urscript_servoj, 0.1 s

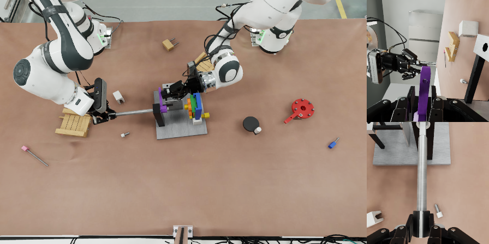R joints 11 9 8 -126 26 136 -97, 513 -292 176, -4 33 -94, 99 12 0, 26. L joints -30 33 -17 -123 -148 118 -100, 420 -70 171, 29 -96 -4, -9 1 -100, 29. Camera 827 30 932, -34 -2 -94, 0 100 -2
servoj([0.1896, 0.1559, 0.1336, -2.2021, 0.4527, 2.3761, -1.6898]) # right
rq_move(179) # right
servoj([-0.5252, 0.5832, -0.3020, -2.1450, -2.5839, 2.0677, -1.7383]) # left
rq_move(172) # left

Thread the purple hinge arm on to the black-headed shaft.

rq_move(255) # right
servoj([-0.4823, 0.4194, -0.3012, -2.2718, -2.4996, 2.0972, -1.8033]) # left
rq_move(147) # left
